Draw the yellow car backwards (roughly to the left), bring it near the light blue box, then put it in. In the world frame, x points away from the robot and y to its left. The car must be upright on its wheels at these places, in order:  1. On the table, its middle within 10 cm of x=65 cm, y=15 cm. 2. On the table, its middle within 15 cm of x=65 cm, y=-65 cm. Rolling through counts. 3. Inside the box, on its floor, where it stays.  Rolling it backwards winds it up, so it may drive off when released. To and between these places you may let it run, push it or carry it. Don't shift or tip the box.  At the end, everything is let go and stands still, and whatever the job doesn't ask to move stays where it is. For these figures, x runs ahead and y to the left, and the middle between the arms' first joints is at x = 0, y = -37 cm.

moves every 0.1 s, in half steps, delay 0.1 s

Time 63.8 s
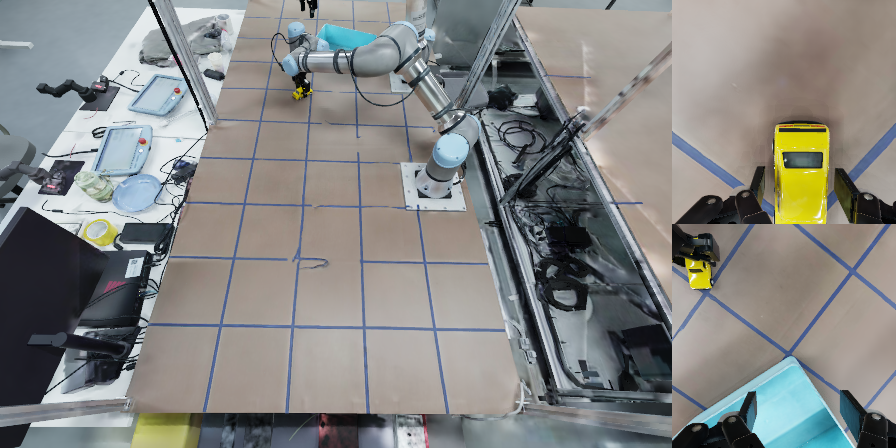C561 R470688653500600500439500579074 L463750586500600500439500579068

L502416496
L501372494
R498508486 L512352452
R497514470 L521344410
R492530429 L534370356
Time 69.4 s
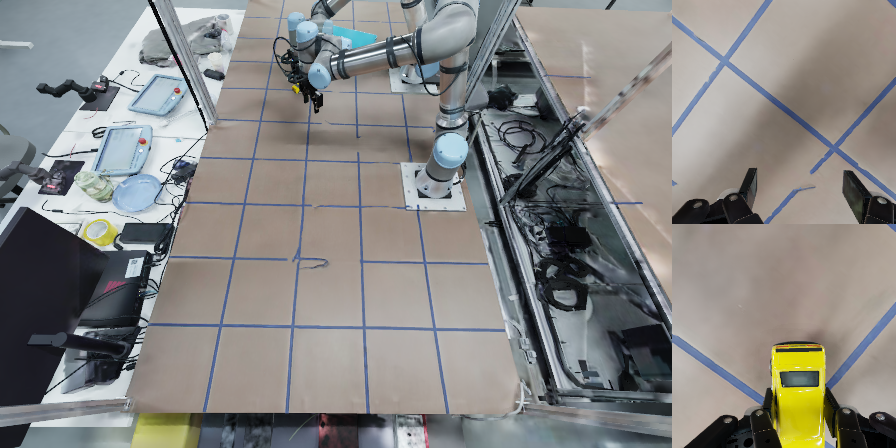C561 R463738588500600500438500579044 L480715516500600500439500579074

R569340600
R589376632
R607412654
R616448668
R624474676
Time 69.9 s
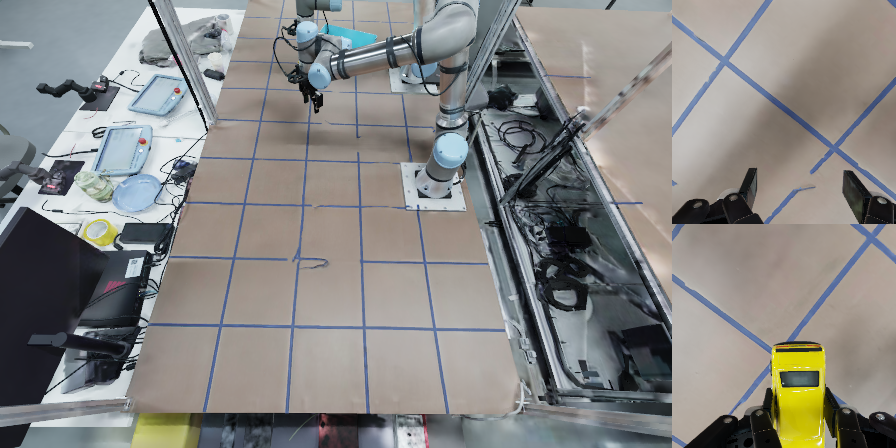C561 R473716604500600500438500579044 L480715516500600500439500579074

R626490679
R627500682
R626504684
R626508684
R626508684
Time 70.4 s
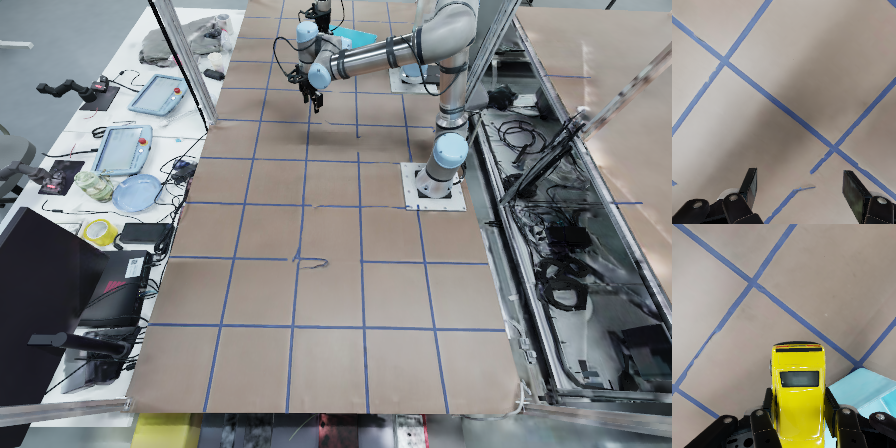C561 R492714632500600500438500579044 L480715516500600500439500579074

R626510684
R622508675
R616508668
R596508636
R576506608
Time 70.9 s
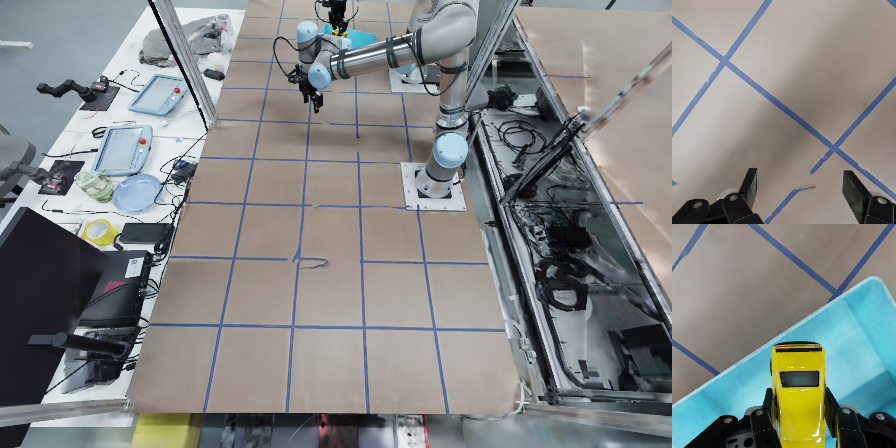C561 R510714659500600500438500579044 L480715516500600500439500579074

R551506569
R531504542
R516504521
R507502508
R504502502
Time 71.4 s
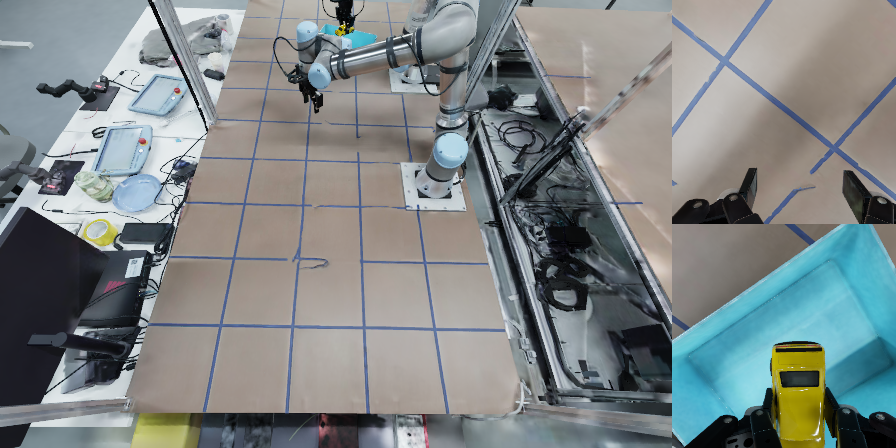C561 R517715670500600500438500579044 L480715516500600500439500579074

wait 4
R502514501
R503528504
R508568506
R511604510
R509636509
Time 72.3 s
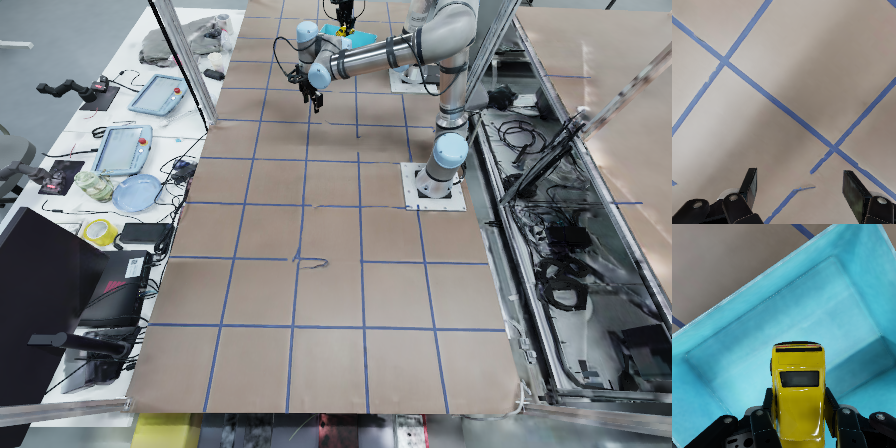C561 R518719671500600500438500579044 L480715516500600500439500579074

R508656506
R507648503
R504632500
R504604500
R503582499
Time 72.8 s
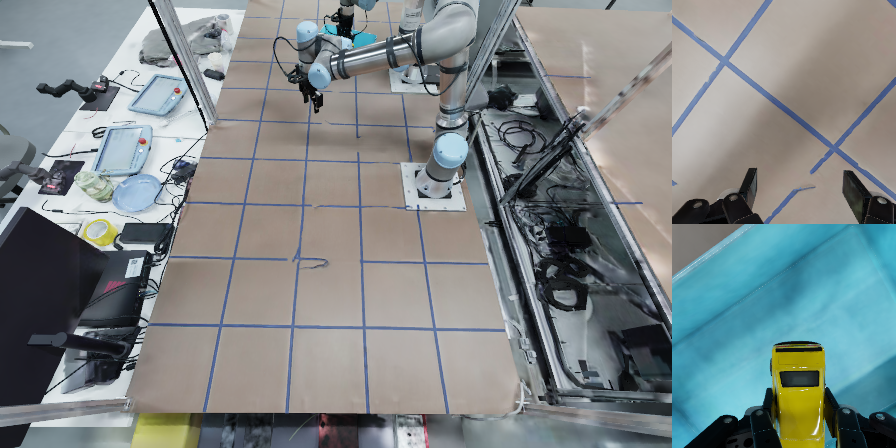C561 R519739672500600500438500579044 L480715516500600500439500579074

R502558501
R502544501
R500528500
R500518500
R500510500
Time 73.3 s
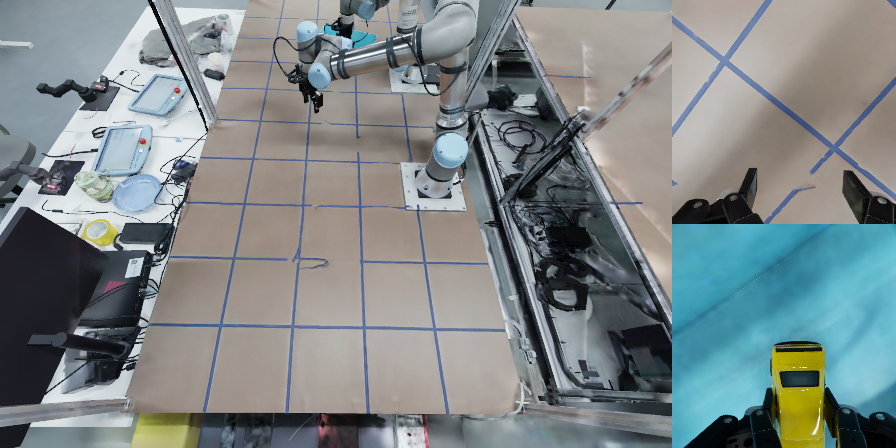C561 R519748672500600500438500579044 L480714516500600500439500579074

R500506500
hold
hold
R500500500500500500531
R500500500500500500531
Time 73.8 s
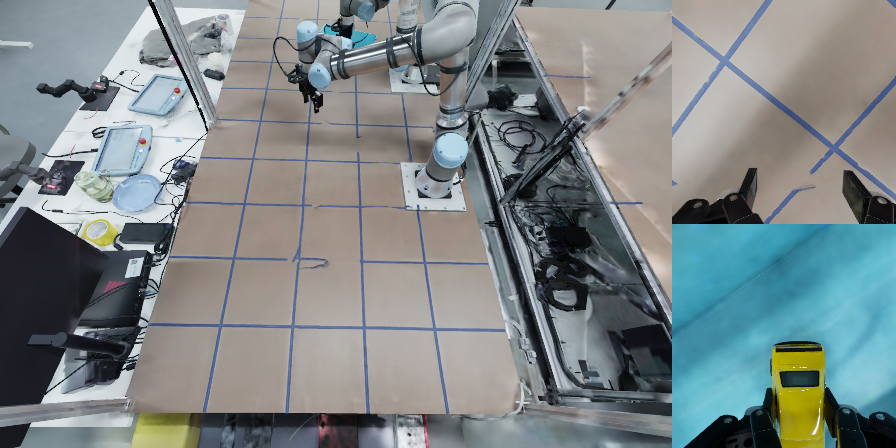C561 R519749672500600500438500579044 L480714516500600500439500579074

R500498500500500500531
R500498500500500500531
R500486500500500500528
R500474500500500500512
R500440500
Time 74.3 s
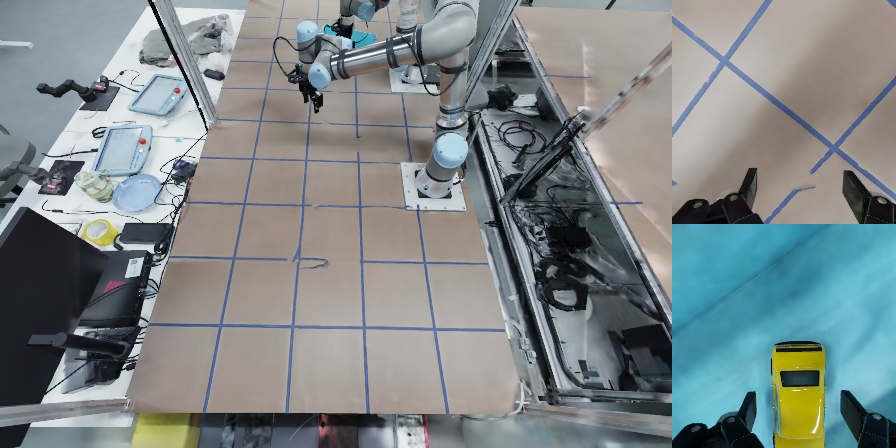C561 R519749671500600500438500579075 L480714516500600500439500579074

R499408502
R499368502
R499336502
R500324500
R500324500
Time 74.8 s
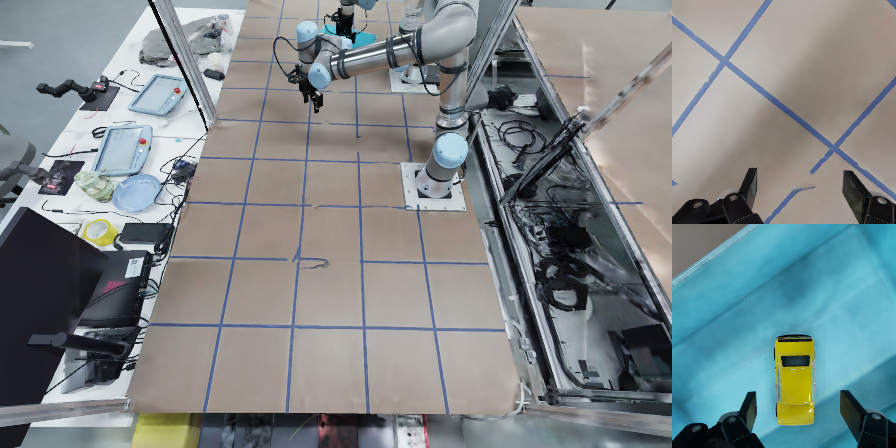C561 R519734672500600500438500579074 L480714516500600500439500579074

R502352501
R502382501
R502422501
R500452500
R500472500
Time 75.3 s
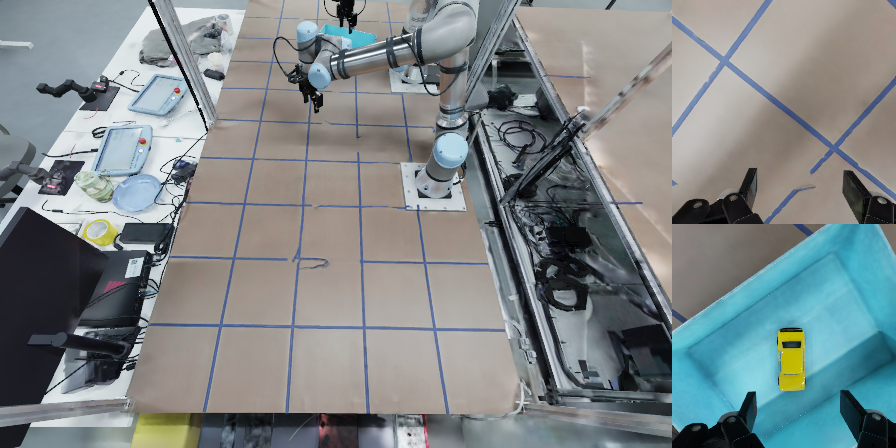C561 R519714672500600500438500579074 L480714516500600500439500579074

R500486500
R500492500
R499494502
hold
hold
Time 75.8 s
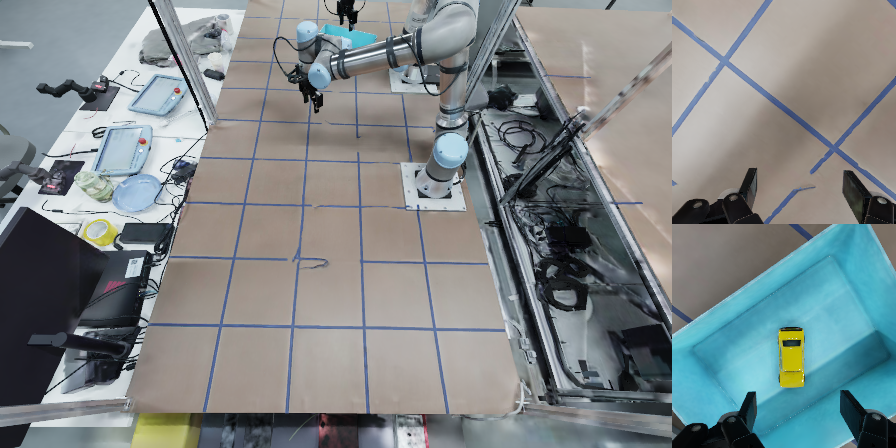C561 R519712671500600500438500579074 L480714516500600500439500579074

hold
hold
hold
hold
hold
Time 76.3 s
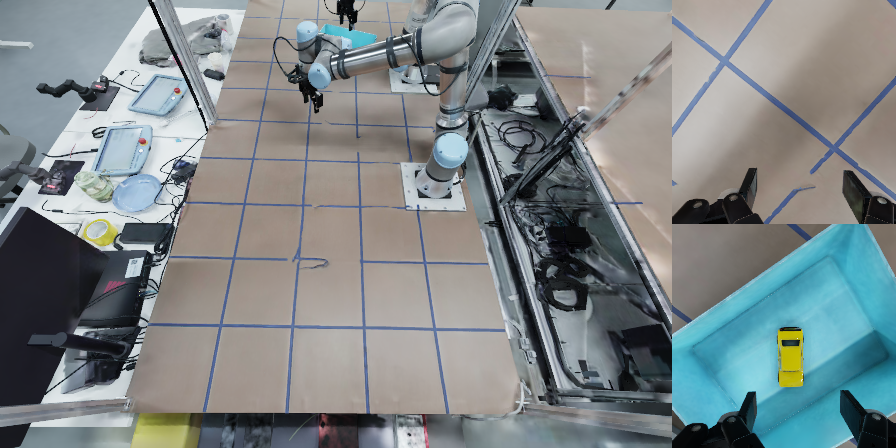C561 R519711672500600500438500579074 L480714516500600500439500579074

hold
hold
hold
hold
hold
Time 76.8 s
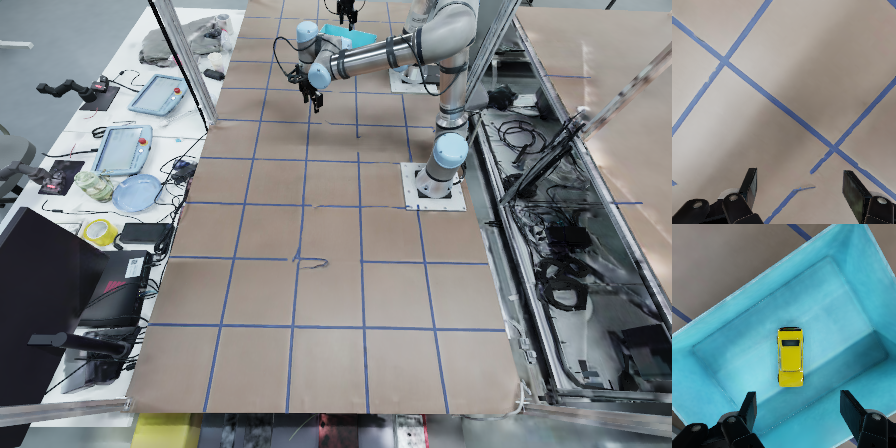C561 R519711672500600500438500579074 L480714516500600500439500579074

hold
hold
hold
hold
